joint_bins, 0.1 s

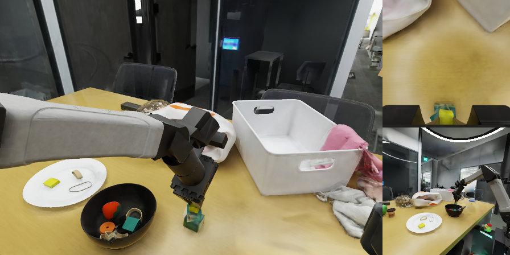R joints -21 119 95 -34 -4 -10, 458 -169 73, 52 -12 -84, -17 -98 3, 17. Camera 90 -300 483, 83 32 -46, 37 -93 1

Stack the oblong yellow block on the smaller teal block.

128 128 128 128 128 128 0
